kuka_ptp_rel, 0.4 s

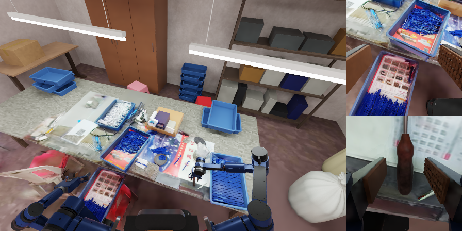R joints -17 53 -97 -101 -64 -101, 400 -244 30, 1 0 -100, -7 -100 0, 46. L joints -81 -126 -153 113 -105 -143, 315 521 337, 77 -7 -64, -1 -99 11, 75. Camera -105 -18 1298, 71 -3 -71, -1 -100 3

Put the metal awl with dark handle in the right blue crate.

R: PTP_REL {A1 -1.18, A2 0.86, A3 0.88, A4 -1.05, A5 0.56, A6 0.10}
R: GRIP(48.1)
